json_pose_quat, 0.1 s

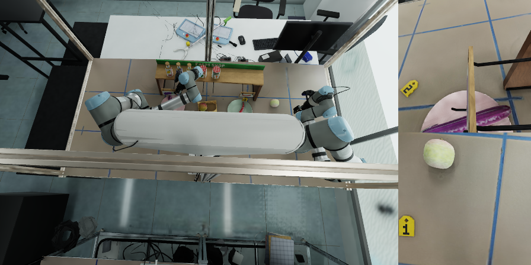R 354 -744 226, -5 3 -100, 10 -99 -4, 88. L 513 263 210, -14 64 -75, 98 -2 -20, 7. Camera -233 23 1540, 29 2 -96, 4 -100 -1
{"right": {"position": [0.354, -0.744, 0.226], "rotation": [0.018, -0.998, -0.050, 0.024], "gripper": 0.088}, "left": {"position": [0.513, 0.263, 0.210], "rotation": [0.305, -0.691, -0.631, -0.177], "gripper": 0.007}}

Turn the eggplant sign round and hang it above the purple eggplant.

{"left": {"position": [0.516, 0.263, 0.209], "rotation": [0.306, -0.690, -0.631, -0.178], "gripper": 0.000}}
